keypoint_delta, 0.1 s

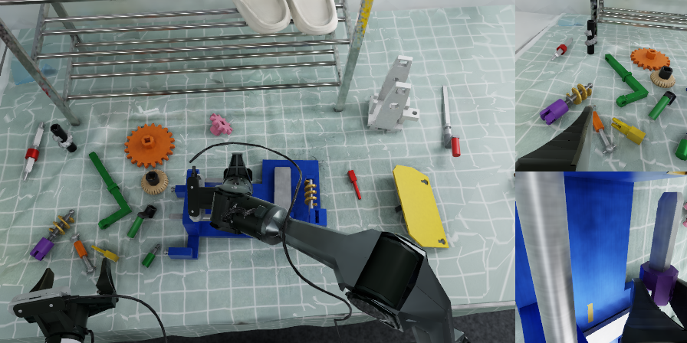R -44 820 361, 3 82 57, 0 -57 82, 26. L -324 765 168, -14 35 92, 98 -4 17, 95. Camera 899, -1 90 43, 100 1 0

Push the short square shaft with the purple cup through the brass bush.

R497494502499484523499514480 L500500500
